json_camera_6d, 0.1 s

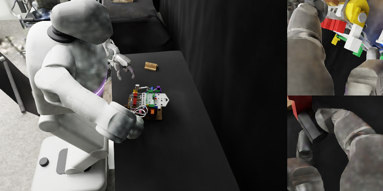R -66 162 1240, 28 -32 90, 87 -32 -38, 14, tips -42 -84 194, -41 -105 195, -24 -78 97, -5 -82 91, 16 -87 80. L -112 -115 1382, 16 98 13, 98 -15 -8, 67, tips -54 57 200, -52 136 200, -25 77 99, -5 79 94, 14 83 85. Camera 1058, 0 -69 -73
{"right": {"position": [-0.066, 0.162, 1.240], "rotation": [-0.409, -0.893, -0.189, 0.868, -0.316, -0.384], "gripper": 0.014, "thumb": [-0.042, -0.084, 0.194], "index": [-0.041, -0.105, 0.195], "middle": [-0.024, -0.078, 0.097], "ring": [-0.005, -0.082, 0.091], "little": [0.016, -0.087, 0.080]}, "left": {"position": [-0.112, -0.115, 1.382], "rotation": [0.061, -0.144, 0.988, 0.985, -0.153, -0.083], "gripper": 0.067, "thumb": [-0.054, 0.057, 0.200], "index": [-0.052, 0.136, 0.200], "middle": [-0.025, 0.077, 0.099], "ring": [-0.005, 0.079, 0.094], "little": [0.014, 0.083, 0.085]}}

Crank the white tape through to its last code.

{"right": {"position": [-0.057, 0.161, 1.241], "rotation": [-0.412, -0.891, -0.190, 0.865, -0.317, -0.389], "gripper": 0.000, "thumb": [-0.042, -0.083, 0.194], "index": [-0.041, -0.106, 0.195], "middle": [-0.024, -0.078, 0.097], "ring": [-0.005, -0.082, 0.091], "little": [0.016, -0.087, 0.080]}, "left": {"position": [-0.111, -0.115, 1.382], "rotation": [0.058, -0.144, 0.988, 0.985, -0.154, -0.080], "gripper": 0.070, "thumb": [-0.054, 0.057, 0.200], "index": [-0.052, 0.135, 0.200], "middle": [-0.025, 0.077, 0.099], "ring": [-0.005, 0.079, 0.094], "little": [0.014, 0.083, 0.085]}}
